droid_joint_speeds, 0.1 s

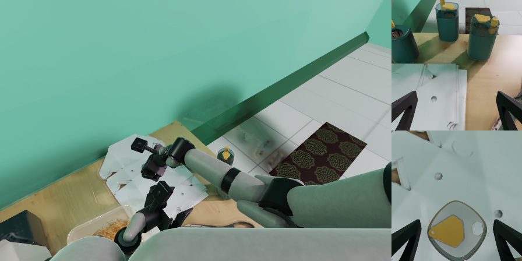R joints -12 -13 -49 -68 -19 41 -32, 472 234 31, 16 59 -79, 96 -27 0, 78. L joints 56 66 10 -142 22 -2 -17, 321 107 83, 62 -69 -39, -74 -67 0, 86. Torso joints 240. Base. Camera 65 60 653, 69 0 -72, 0 -100 0

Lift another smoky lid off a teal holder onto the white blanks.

[-0.12, 0.19, -0.14, -0.71, 0.20, 0.51, -0.06, 0.12, 0.00, 0.00, 0.00, 0.00, 0.00, 0.00, 0.00, 0.04, 0.000, 0.000, 0.000, 0.00]
